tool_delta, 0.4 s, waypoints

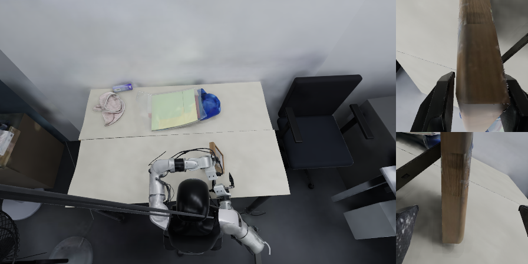R 126 1109 354, -5 3 100, 90 -44 6, 80. L 84 1047 419, 34 84 41, -92 39 -3, 28. Camera 1192, 0 87 49, 100 0 0

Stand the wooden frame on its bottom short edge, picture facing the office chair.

R498500499500499500501 L493495508503495496472
